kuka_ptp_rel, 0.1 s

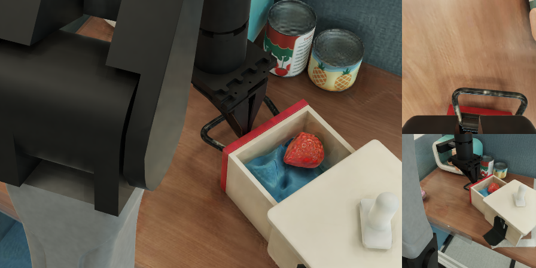R joints 11 109 80 -63 0 -61, 321 21 75, -4 -1 -100, 95 -31 -3, 0. Camera -14 -110 609, 49 26 -83, 48 -88 0

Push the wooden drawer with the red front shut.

PTP_REL {A1 -0.52, A2 -0.29, A3 -1.28, A4 -0.31, A5 2.54, A6 -0.41}
